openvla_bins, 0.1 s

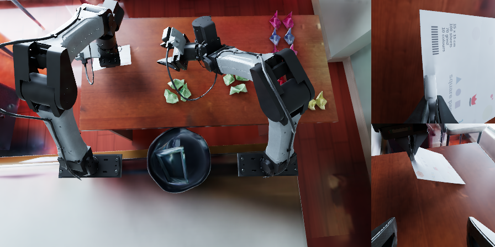R -80 -245 775, -91 -7 42, 16 -97 19, 62. L -278 -221 817, -23 23 94, -22 -96 18, 8. Camera 867, 3 -18 -98

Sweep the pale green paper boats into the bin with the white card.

128 128 128 128 128 128 160 127 126 118 127 128 128 0
